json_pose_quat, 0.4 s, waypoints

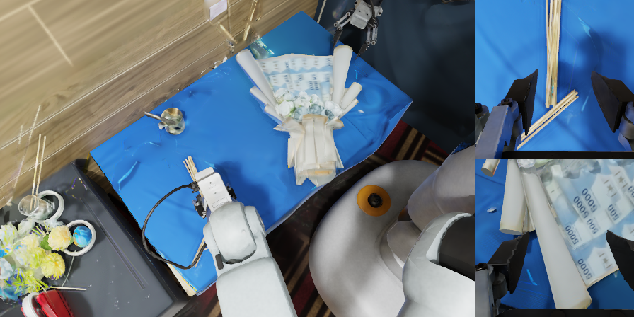R 456 -204 148, -10 42 -90, 96 27 2, 69. L 404 359 121, 52 -14 -84, -26 -97 0, 47. Camera 165 466 930, 29 -25 -92, -67 -75 -1
{"right": {"position": [0.456, -0.204, 0.148], "rotation": [0.170, -0.587, -0.779, -0.144], "gripper": 0.069}, "left": {"position": [0.404, 0.359, 0.121], "rotation": [0.039, 0.951, -0.126, 0.280], "gripper": 0.047}}

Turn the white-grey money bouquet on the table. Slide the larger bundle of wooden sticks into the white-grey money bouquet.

{"right": {"position": [0.479, -0.228, 0.140], "rotation": [0.144, -0.533, -0.828, -0.096]}, "left": {"position": [0.403, 0.364, 0.106], "rotation": [0.034, 0.958, -0.127, 0.253]}}
